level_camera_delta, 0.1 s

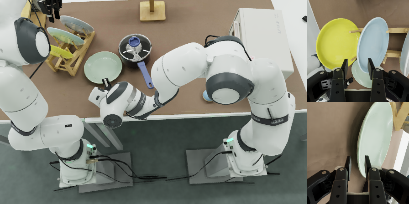R -244 950 522, -24 59 77, -18 -81 56, 26. L -462 728 746, -11 91 -41, 26 42 87, 42. Camera 988, -2 91 41, 100 2 0

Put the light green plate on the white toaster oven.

R496505501500500501499 L500500500500500500499
